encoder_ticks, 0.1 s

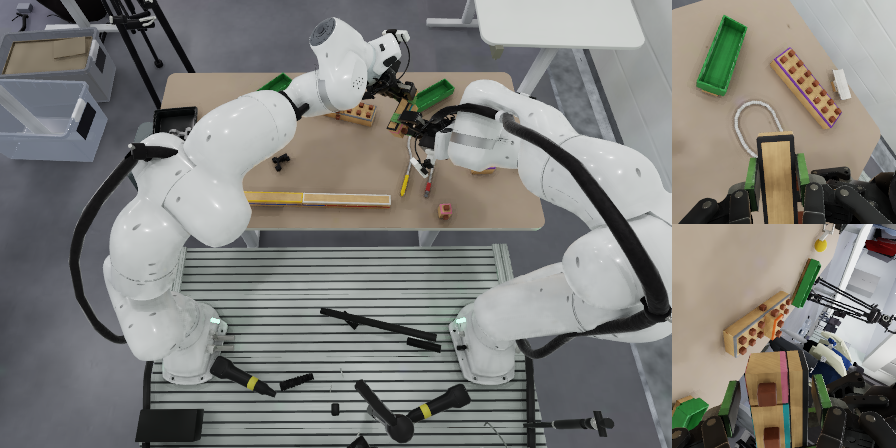R joints 22 -17 1 -149 116 154 117, 498 -172 172, 58 67 -46, -1 58 82, 62. L joints -60 26 20 -89 -48 141 18, 551 -186 212, 16 -64 -75, -56 -68 47, 32. Camera -192 -1 1043, 41 1 -91, 0 -100 -1
2294,1856,2056,351,3369,3796,3379,62,1368,2349,2271,1040,1504,3647,2251,32

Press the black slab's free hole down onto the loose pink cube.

2290,1770,2035,295,3283,3795,3450,62,1368,2349,2271,1041,1503,3647,2251,0
